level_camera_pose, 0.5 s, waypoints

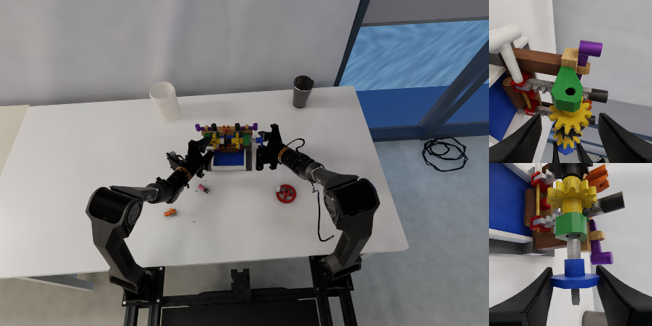R 41 841 563, -51 45 73, 1 -85 53, 46. L -148 832 532, 49 19 85, -3 -97 23, 63. Camera 979, -2 87 49, 100 3 0
R510710391449545573501415553046 L463708383549519585497403523063

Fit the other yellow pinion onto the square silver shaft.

R509710391450545574500415553000
